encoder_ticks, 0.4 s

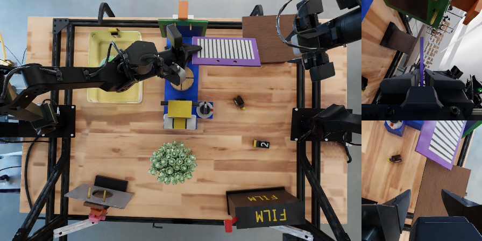R joints -55 77 78 -78 -12 -72, 193 -283 221, 6 30 -95, 95 29 15, 48. L joints 22 109 58 40 -2 67, 210 -42 173, 39 -90 -20, 43 -2 90, 5. Camera -14 -5 737, 3 2 -100, 2 -100 -2
1423,2921,2937,1163,1909,1232,48,2300,3283,2705,2503,2031,2813,5

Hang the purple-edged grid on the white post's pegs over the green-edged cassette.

1443,2939,2950,1181,1910,1219,48,2330,3229,2662,2462,2080,2743,0
